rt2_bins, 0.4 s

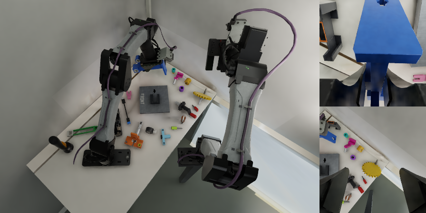R 274 -245 304, 84 1 -54, 0 -100 -2, 87. L 439 29 67, -3 -26 -97, -100 10 1, 24. Camera -192 -8 837, 47 -2 -88, -2 -100 1

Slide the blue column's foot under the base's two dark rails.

0 128 128 128 128 128 128 0 117 127 144 151 105 114 226
